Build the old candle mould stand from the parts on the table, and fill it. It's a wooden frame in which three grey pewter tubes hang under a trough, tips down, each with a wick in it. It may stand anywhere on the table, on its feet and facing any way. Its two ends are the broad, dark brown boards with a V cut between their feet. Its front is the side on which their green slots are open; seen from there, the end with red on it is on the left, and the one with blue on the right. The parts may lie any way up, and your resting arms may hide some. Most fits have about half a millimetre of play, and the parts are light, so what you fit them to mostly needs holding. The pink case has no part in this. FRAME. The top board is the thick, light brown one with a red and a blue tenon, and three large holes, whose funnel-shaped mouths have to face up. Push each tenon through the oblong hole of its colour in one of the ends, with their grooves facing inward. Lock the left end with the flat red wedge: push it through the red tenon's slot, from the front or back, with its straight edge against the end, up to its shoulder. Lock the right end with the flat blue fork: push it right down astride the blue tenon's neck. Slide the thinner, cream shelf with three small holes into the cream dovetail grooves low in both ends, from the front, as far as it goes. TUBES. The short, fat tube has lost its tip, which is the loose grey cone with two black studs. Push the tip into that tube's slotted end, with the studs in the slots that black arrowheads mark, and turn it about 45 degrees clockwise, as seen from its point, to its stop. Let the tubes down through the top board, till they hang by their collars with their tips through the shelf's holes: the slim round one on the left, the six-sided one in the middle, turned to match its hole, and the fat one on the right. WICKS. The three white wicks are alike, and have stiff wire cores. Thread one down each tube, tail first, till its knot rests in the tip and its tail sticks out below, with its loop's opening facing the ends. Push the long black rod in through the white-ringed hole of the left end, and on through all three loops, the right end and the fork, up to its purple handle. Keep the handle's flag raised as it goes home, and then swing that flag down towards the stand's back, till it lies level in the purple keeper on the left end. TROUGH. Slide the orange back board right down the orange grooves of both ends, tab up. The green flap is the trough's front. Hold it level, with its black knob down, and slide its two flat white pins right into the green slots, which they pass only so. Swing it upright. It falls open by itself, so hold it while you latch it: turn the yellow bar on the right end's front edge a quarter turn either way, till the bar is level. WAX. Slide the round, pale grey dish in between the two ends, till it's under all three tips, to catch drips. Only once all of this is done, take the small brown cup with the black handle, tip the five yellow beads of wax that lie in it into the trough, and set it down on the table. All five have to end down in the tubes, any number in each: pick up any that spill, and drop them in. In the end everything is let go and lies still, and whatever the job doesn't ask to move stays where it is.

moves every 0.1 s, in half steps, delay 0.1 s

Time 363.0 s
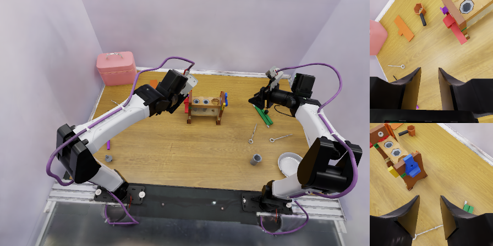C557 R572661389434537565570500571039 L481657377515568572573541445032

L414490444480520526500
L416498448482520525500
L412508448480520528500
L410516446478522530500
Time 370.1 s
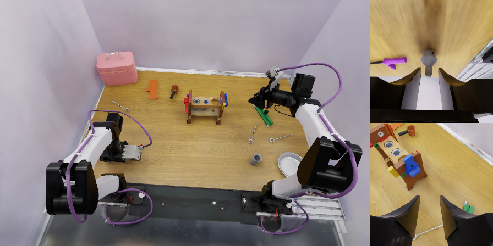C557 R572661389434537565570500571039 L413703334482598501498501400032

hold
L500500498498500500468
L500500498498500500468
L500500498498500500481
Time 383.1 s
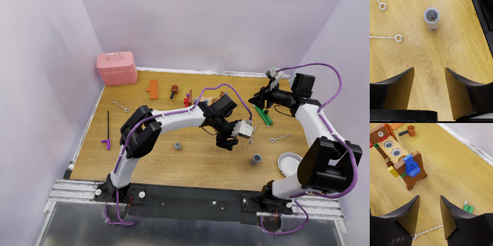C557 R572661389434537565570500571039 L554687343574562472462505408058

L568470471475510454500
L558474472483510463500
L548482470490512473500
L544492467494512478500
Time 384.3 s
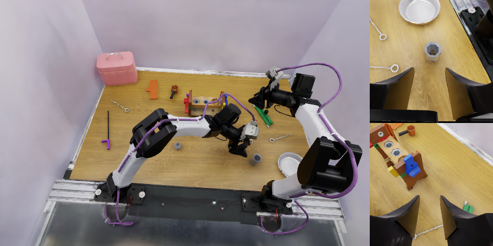C557 R572661389434537565570500571039 L569691337585540465462498407058

L515482487501508488500
L515476487501508486500
L513478487501508486500
L513478487501508486500
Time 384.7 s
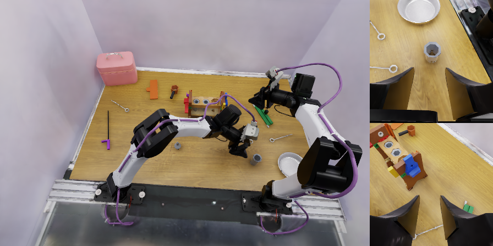C557 R572661389434537565570500571039 L569692337585540465462498407058

L511482487501508490500
L505490490502506494500
L502496494
hold
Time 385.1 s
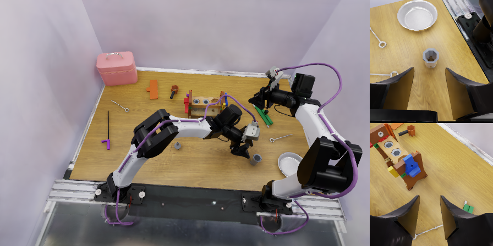C557 R572661389434537565570500571039 L571689335585536462460500409058

hold
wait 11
L508510499
L516518495
L523524492500498500500
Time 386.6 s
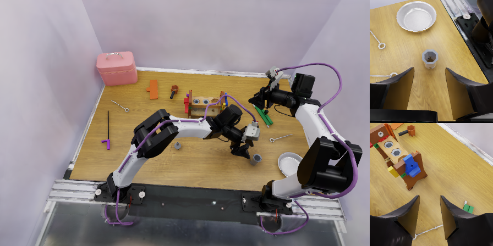C557 R572661389434537565570500571039 L571689335585536462459500409058

L529528488
L535522487
L537512491502496494500
L534500498501494492500
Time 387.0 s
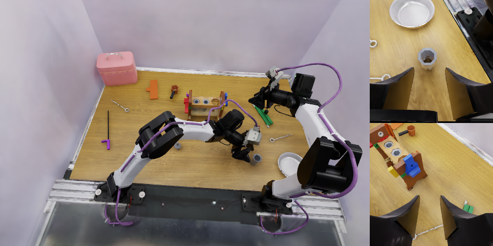C557 R572661389434537565570500571039 L573695333584538460458498409058

L530498500502494494500
L528496500502494494500
L528496498500494494500
L526500496500496496500
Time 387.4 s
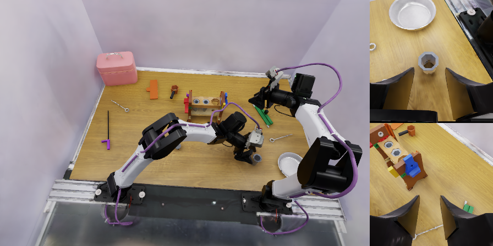C557 R572661389434537565570500571039 L576697332584537461458500409058

L526500496500496496500
L524498498500496496500
L520496499500496496500
L516494501500496496500
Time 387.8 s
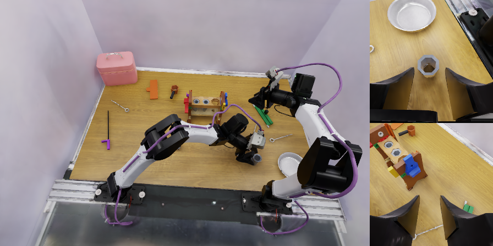C557 R572661389434537565570500571039 L578699331584537461458500409058

L514492501500496496500
L514490501500496496500
L514490501500496496500
L514490501500496496500
L512492501500496496500
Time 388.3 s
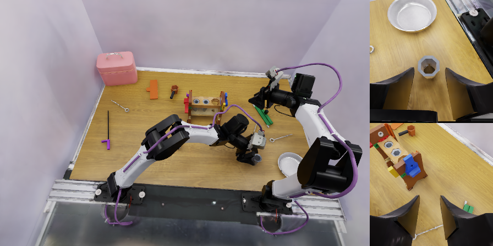C557 R572661389434537565570500571039 L578698331585537462459500409058

L508494501
L504498502
hold
hold
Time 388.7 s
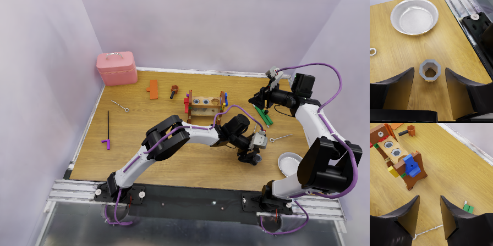C557 R572661389434537565570500571039 L580698331586536463460501408058

hold
hold
L498500500500500500460
L498500500500500500460
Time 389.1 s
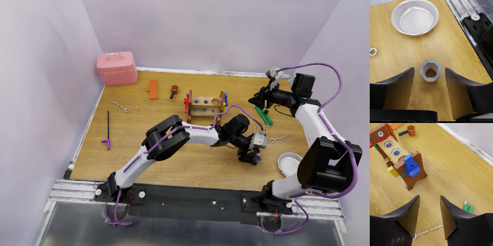C557 R572661389434537565570500571039 L580698331586535463460501408058

L498502500500500500460
L498502500500500500465
L498502500500500500465
L498502500500500500465
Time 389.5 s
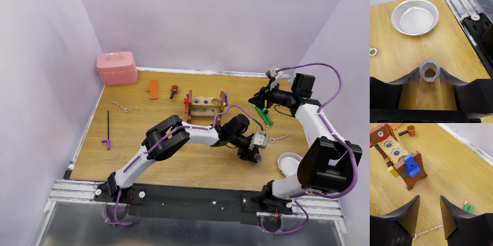C557 R572661389434537565570500571039 L580698331586535463460501408037

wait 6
L498502498
L498502500
L498502498
hold
hold
hold
hold
R474494500494498496492 L498478500
R446488502485496493492 L498452500
R422480498479494488494 L484436495500494502490
R413476494477496484500 L467418492500488502490
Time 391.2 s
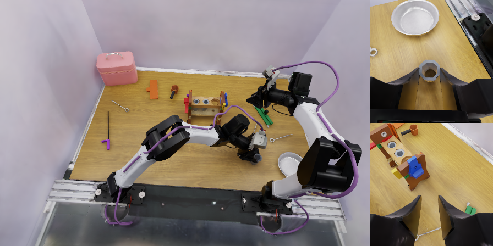C557 R567660389432540562568500574032 L580697331586536463460501408037

R423486488473500482500 L457404489500484502490
R430494477468504478500 L449402488502480498490
R434498469468506476500 L445412486504478496490
R433496463468506474500 L437434487504474498490
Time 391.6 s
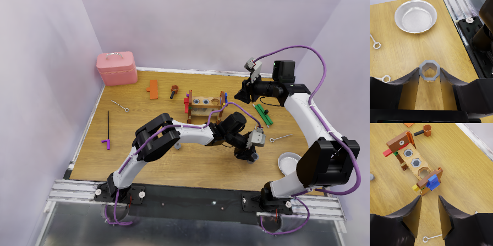C557 R552655388433550554563501578032 L572690330587538469467499406037

R458502469474506480500 L459448493504480496490
R461504467476506478500 L462448497506478494490
R459510461476506476500 L458446499505476490490
R444504454474504472500 L437450495505474492490
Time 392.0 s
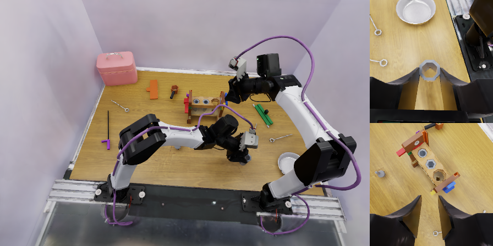C557 R542653383437562547561502579032 L563688327588542478477498403037

R453502463480502479500 L458442497505480488490
R459510465480504477500 L460438499507478485490
R461522463478504474500 L454446499507476485490
R445524460478502470500 L431464495503474490490
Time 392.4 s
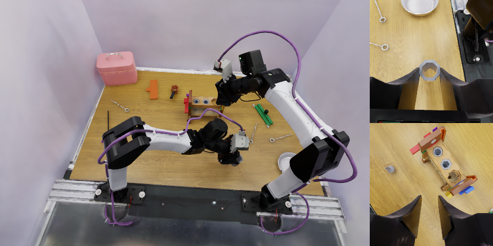C557 R532653377442572539559503581032 L553686325590542487487499401037

R453518465482500477500 L454460497503480488490
R461526465482502475500 L456458503505478484490
R466532468482504475500 L452464504505476484490
R449534468482504471500 L430478497505474488490
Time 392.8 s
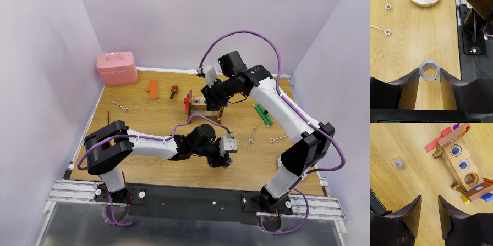C557 R522656371449581530555504583032 L542686324591542497497499400037

R458530471486502477500 L452468500505480486490
R460536471486502477500 L456466503505478484490
R466540472486504477500 L454474505505476484490
R454544473486504477500 L432490501503474486490
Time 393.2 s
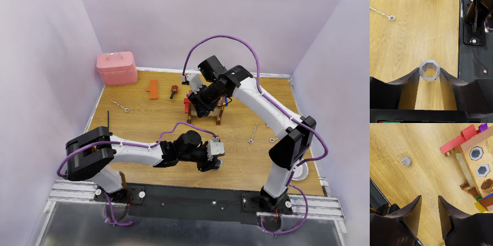C557 R513661366456587522552505585032 L533686322591541504504500400037

R462538477491502481500 L452484504503480486490
R464544471490502479500 L483470509503486486490
R468544472490504479500 L509464513505490486490
R456548469490502477500 L513468509503494488490
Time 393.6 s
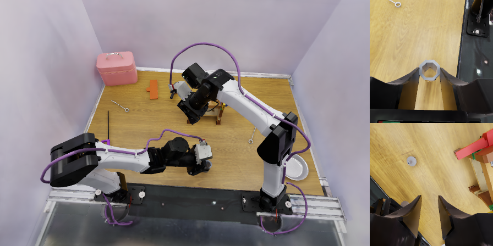C557 R505668362464592516551505586032 L523689321591540513514499401037

R466540474493502480500 L511472507503496490490
R470546468492502479500 L510474505503498490490
R474546468494502478500 L508476505503498492490
R467544466496502478500 L508478503504498494490
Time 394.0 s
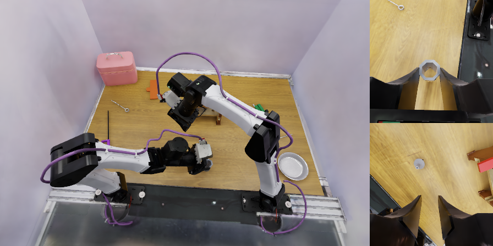C557 R498676358472595510550506587032 L523688322591538514516500401037

R472542470497502480500 L506484502
R482542477497502484500 L504488502
R495536488499504486500 L504492502
R498532496501504490500 L504494502
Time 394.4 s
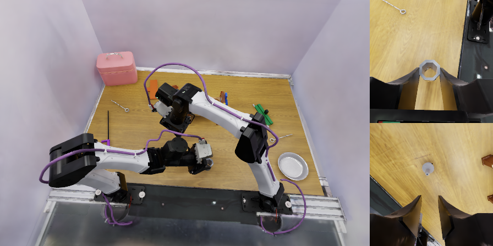C557 R492683353478597506548505588032 L524686322592536515516500401037

R498534496503504490500 L504494502
R494536494503504490500 L504494502
R496536494501502492500 L502494502
R496536498501504492500
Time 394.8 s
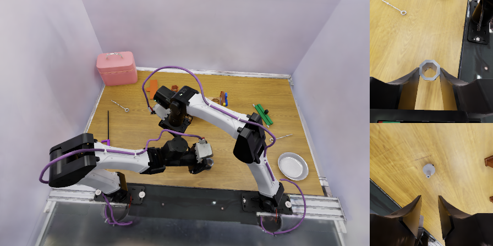C557 R491686352480598507548504587032 L524686322592536516517501401037

R500534500501504492500
R498534498501504492500
R498532496501502492500
R500528496501502492500
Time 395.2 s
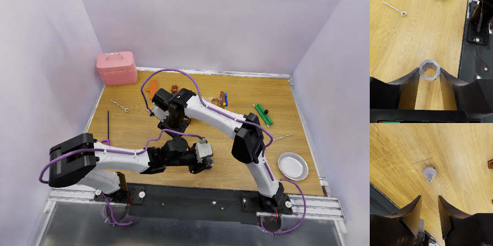C557 R490688352481598507549504587032 L524685322592535516517501401037

R504522498501502492500
R506518500501502492500
R506516500501502492500
R506516500501502492500
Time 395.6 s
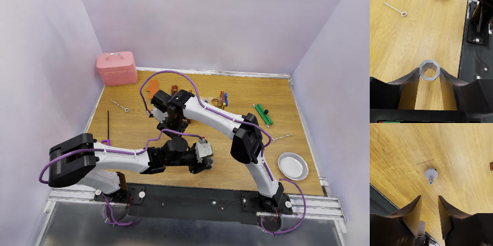C557 R490690351481598506548504587032 L524685322592535516517501401037

R506514500502502494500
R506508500
R504502500
hold
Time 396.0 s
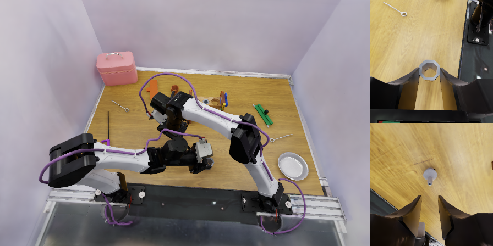C557 R490692351485599507549502587032 L524685322592535516517501401037

R498496502
R498496500
R498496500
R498496500
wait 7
R500506500
R498512500
R498520498
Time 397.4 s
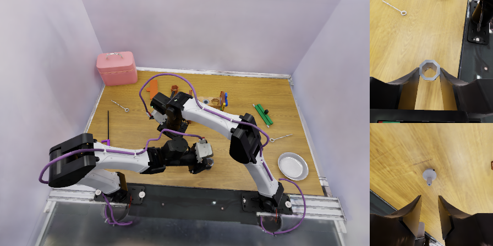C557 R490693352485599507549501587032 L524685322592536516517501401037

R496522500500502500500
R494526500
R492528503
R494528502
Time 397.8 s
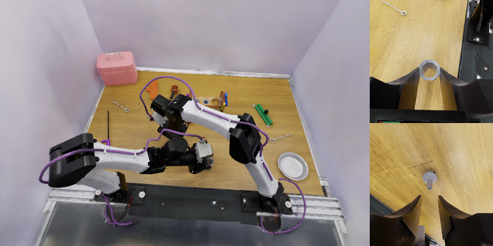C557 R490696351485599507550501587032 L524685322592536516517501401037

R494526502
R494526504
R494530502
R496532502
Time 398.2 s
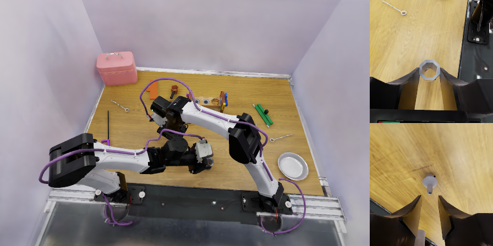C557 R489698352484598508550501587032 L524685322592536516517501401037

R498534502
R498534500
R500532500
R502528500
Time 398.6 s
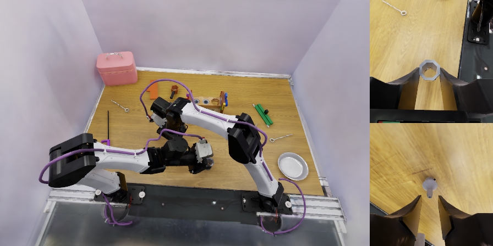C557 R489699352483598508550501587032 L524685322592536516517501401037

R502524500
R502522498
R504522498
R504522498
R504520498
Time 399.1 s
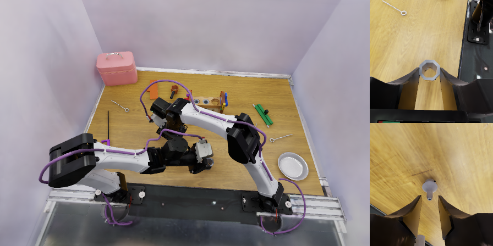C557 R489700352483598508550501587032 L524685322592536516517501401037

R502514498
R500504500
hold
R500496500
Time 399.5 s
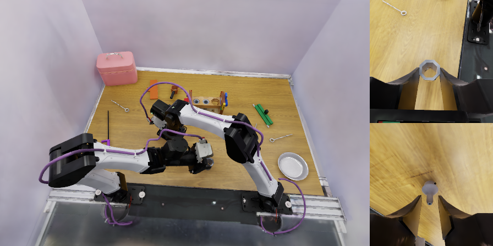C557 R489703352485599507550501587032 L524685322592536516517501401037

R500496500
R500496500
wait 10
R500496502
R500496502
R498496502
R500496502502500500468
R500496502502498500468
R500496500502498500480
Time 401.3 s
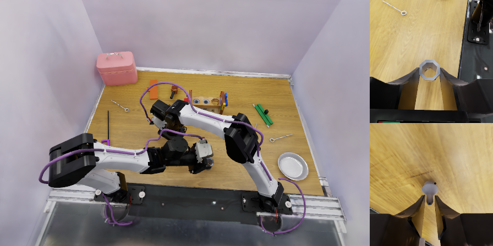C557 R489703352486599507550501587016 L524685322592536516517501401037

R498496500500498500489
R498496500500498500489
R498496500500498500489
hold
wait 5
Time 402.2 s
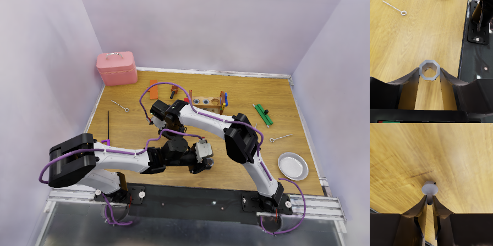C557 R489703352486599508550501587011 L524685322592536516517501401037

hold
hold
hold
hold
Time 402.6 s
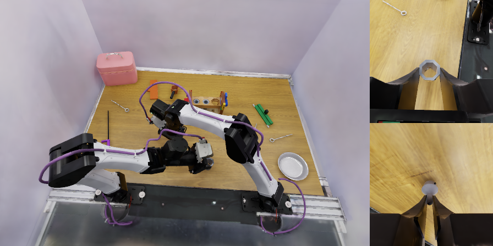C557 R489702352486599508550501587011 L524685322592536516517501401037

hold
R500478500
R502454500
R502426506503502510490
R507416508505502516490
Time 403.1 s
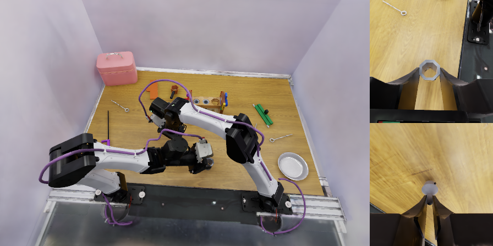C557 R489700352485599508550500587011 L524685322592536516517501401037

R513416507503502520490
R513398511508502527490
R513388513511502535490
R513398513511502535490
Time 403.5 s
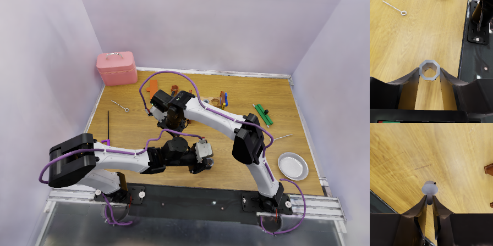C557 R488689353479597511549501587011 L524685322592536516517501401037

R513404513511502539490
R507408514513500541490
R505420514513498539490
R505412514515498541490
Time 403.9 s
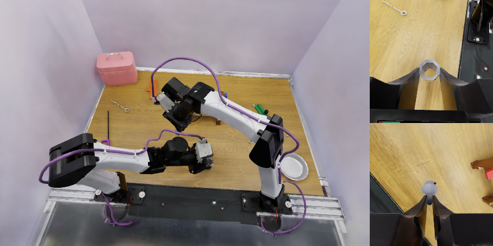C557 R492672354463591518550503587011 L524685322592536516517501401037

R503406514519498545490
R503416512517498541490
R505410514519498545490
R503406516521498547490
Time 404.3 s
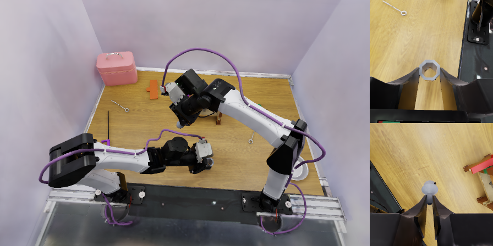C557 R494661355450583524549504587011 L524685322592536516517501401037

R501424516517498541490
R501416516519498545490
R499408518522498549490
R499428516519498541490
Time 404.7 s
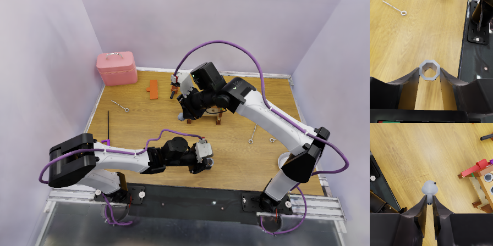C557 R497648355436570531549506587011 L524685322592536516517501401037

R501414516521498547490
R499404516524498550490
R497426514519498543490
R501412516521498547490 L499488520494492494490
